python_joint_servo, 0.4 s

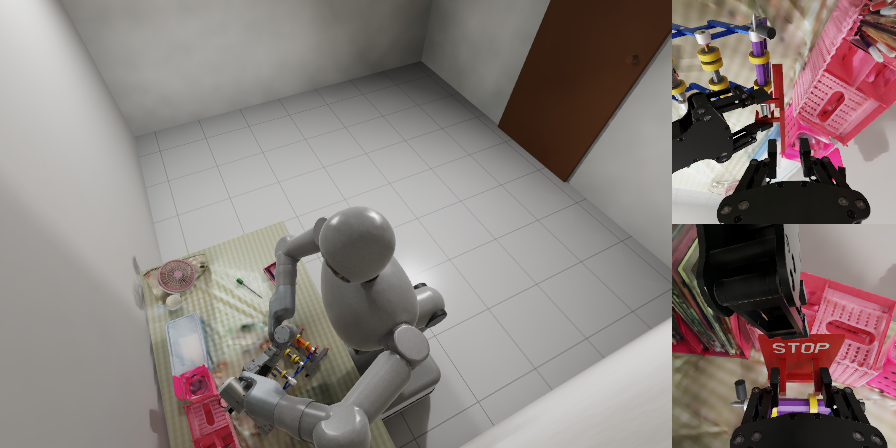R joints 35 27 -74 -102 60 21 -45, 469 42 226, 78 39 -50, 46 -89 2, 37. L joints -108 20 126 -79 91 -49 23, 495 67 293, 11 -23 -97, 90 44 0, 21. Camera 327 463 1615, -26 -56 -79, -90 43 0
right.servo_j([0.609, 0.469, -1.297, -1.779, 1.048, 0.372, -0.786])
right.gripper.move(0.037)
left.servo_j([-1.883, 0.349, 2.202, -1.371, 1.584, -0.849, 0.402])
left.gripper.move(0.021)

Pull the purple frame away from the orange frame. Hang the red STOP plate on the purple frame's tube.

right.servo_j([0.601, 0.449, -1.290, -1.761, 1.053, 0.356, -0.795])
right.gripper.move(0.000)
